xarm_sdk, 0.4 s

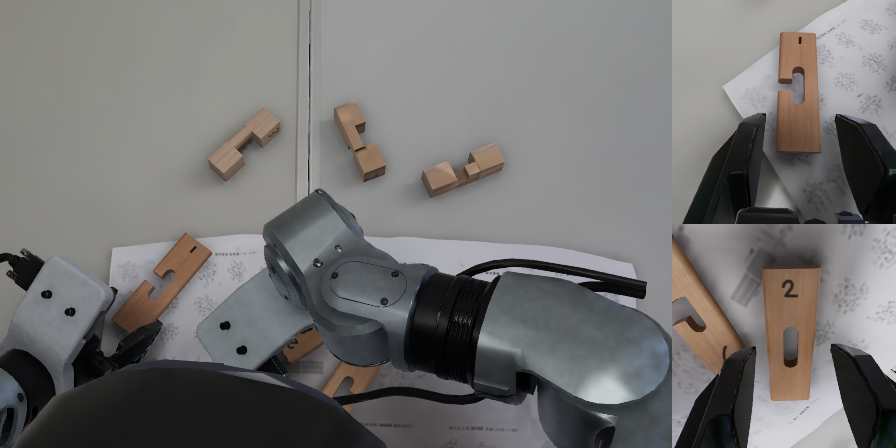R 259 15 28, 3 -1 -100, 74 68 1, 39. L 234 164 26, 68 -37 -63, -47 -88 2, 40. Camera 72 -23 737, 34 5 -94, 16 -99 0
right.set_servo_cartesian([258.8, 14.8, 27.6, 179.2, 1.4, 132.5])
right.set_gripper_position(410)
left.set_servo_cartesian([233.7, 163.7, 26.4, 178.5, -50.6, -27.0])
left.set_gripper_position(418)

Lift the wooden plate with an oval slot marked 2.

right.set_servo_cartesian([258.8, 13.7, 14.0, 179.3, 2.0, 132.5])
right.set_gripper_position(404)
left.set_servo_cartesian([233.4, 164.4, 12.6, 178.5, -50.6, -27.1])
left.set_gripper_position(407)
